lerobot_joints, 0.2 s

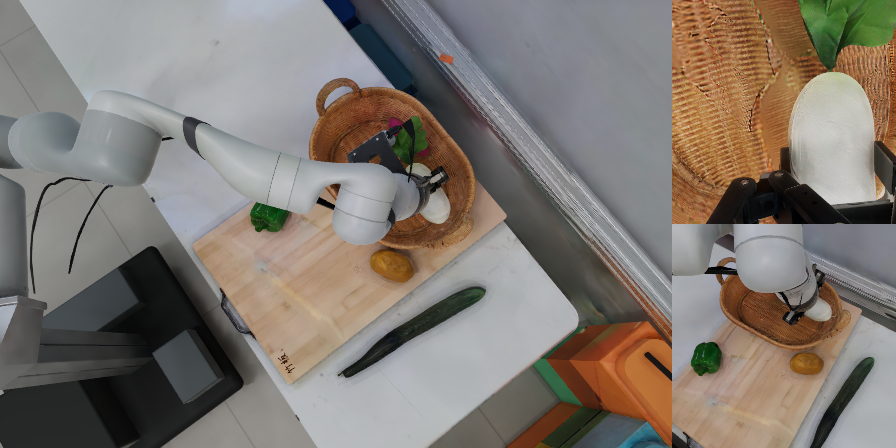R joints -132 -112 -79 -45 161 67 320, 746 -48 119, 41 24 -88, 83 29 47, 61. Camera 531 -313 1102, 4 23 -97, 99 -16 0
{"j1.pos": -132.2, "j2.pos": -112.0, "j3.pos": -79.0, "j4.pos": -45.4, "j5.pos": 160.6, "j6.pos": 67.1, "j7.pos": 319.6, "grip.pos": 69}

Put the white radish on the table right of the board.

{"j1.pos": -131.7, "j2.pos": -111.7, "j3.pos": -78.7, "j4.pos": -43.2, "j5.pos": 160.9, "j6.pos": 69.3, "j7.pos": 318.7, "grip.pos": 23}
